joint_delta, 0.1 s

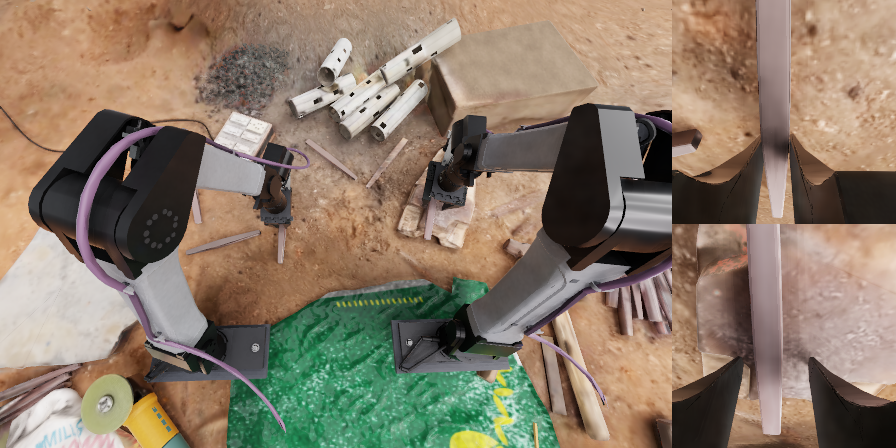R joints -7 114 59 -21 3 7, 339 -289 71, 23 -8 -97, -26 -96 2, 51. L joints -19 120 56 -17 -3 -18, 302 136 31, 17 0 -98, -1 -100 0, 19. Camera 51 -1 676, 36 -2 -93, -3 -100 1

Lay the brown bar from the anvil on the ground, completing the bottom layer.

R500505497505490505499 L501527504510501497481
